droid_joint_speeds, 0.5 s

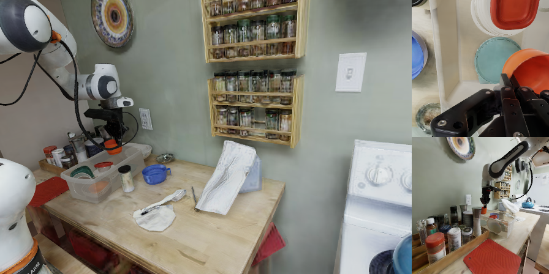R joints 17 15 11 -115 1 131 17, 531 287 158, -1 8 -100, -14 99 8, 3. Camera -72 -591 524, 78 52 -35, 52 -85 -8

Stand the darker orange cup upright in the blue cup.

[-0.18, -0.09, -0.03, -0.04, 0.03, -0.08, -0.57, 1.00]
